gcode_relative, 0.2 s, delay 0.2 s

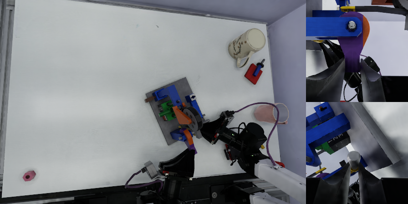R 276 -141 39, 52 72 -45, -49 -18 -85, 12. L 196 -64 115, 97 -22 1, -1 1 100, 24. Camera 297 199 700, 12 -23 -97, -2 -97 23

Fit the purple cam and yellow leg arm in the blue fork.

T1 G91 G1 X-0.5 Y2.3 Z0.4 A0.0 B0.1 C0.1 S0.0
T2 G91 G1 X0.0 Y0.0 Z0.0 A0.0 B0.0 C0.0 S0.0
